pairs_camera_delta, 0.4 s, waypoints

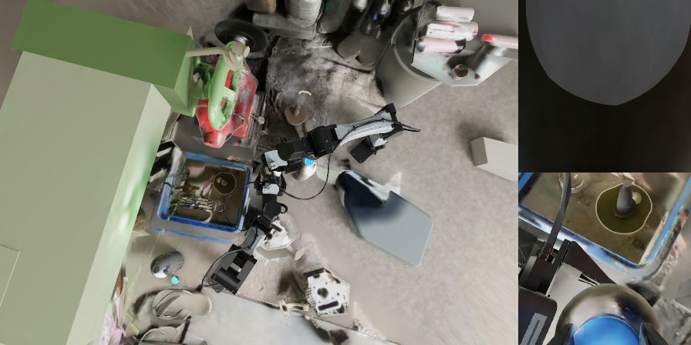R 46 -23 1244, -60 31 74, -33 -94 13, 29. L 44 -3 1374, 5 -94 33, 100 5 -1, 74. Camera 1502, 0 -14 -99

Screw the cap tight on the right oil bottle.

R: position x=+0 y=-5 z=+6 rotation rx=+0.6 ry=+3.5 rz=+22.6 grip=-29 | L: rotation rx=-0.2 ry=-0.6 rz=+0.5 grip=-40
